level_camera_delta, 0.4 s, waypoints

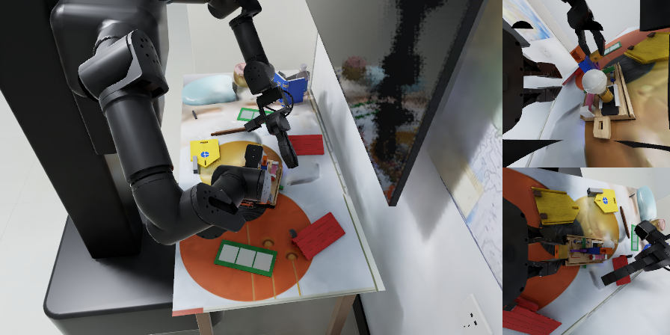R 24 963 806, 11 85 52, 98 -1 -20, 36. L 140 924 928, 32 51 -80, 47 65 60, 22. Camera 1032, 0 71 70, 100 0 0

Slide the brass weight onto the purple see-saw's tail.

R499500502501501500464 L500500501500500500501
